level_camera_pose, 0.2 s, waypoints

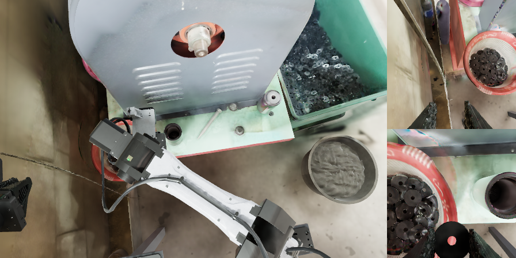R -120 663 135, -6 93 37, 99 2 11, 30. L -339 495 17, 0 77 63, 100 -1 2, 26. Camera 801, 0 97 25, 100 0 0
R470666284494593537599502511030 L415624254500577563600499502026

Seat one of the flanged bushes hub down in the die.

R476660289489587548599507511026 L415624254500577563600499502025
